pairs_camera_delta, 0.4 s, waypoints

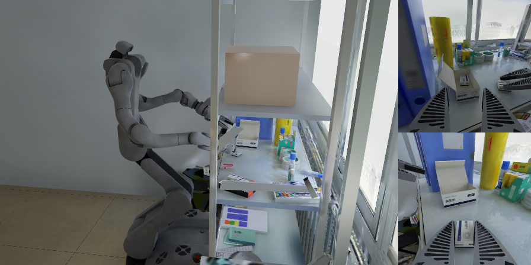R 220 100 2039, 55 17 82, 79 21 -58, 43. L 186 -45 2210, 80 53 -28, -48 30 -83, 78. Base. Camera 828, 0 -94 -34

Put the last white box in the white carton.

R: rotation rx=+0.1 ry=+0.6 rz=+0.4 grip=-43 | L: position x=+0 y=+0 z=+0 rotation rx=+0.3 ry=-0.1 rz=+0.1 grip=+2 | base forward=-1 left=+0 turn_left=-0.1
